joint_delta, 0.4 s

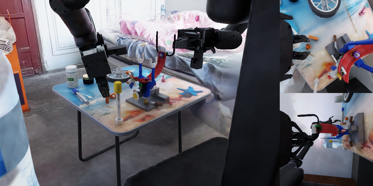R joints -43 -60 106 -90 123 53 -40, 294 -109 237, 1 100 2, -100 1 0, 5. L joints -66 30 -110 -68 9 2 -53, 450 137 51, -12 -20 -97, -84 54 -1, 38. Camera -349 657 461, 69 -61 -40, -66 -75 0

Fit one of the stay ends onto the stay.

R500500500500500500500495 L508492499515499494505499
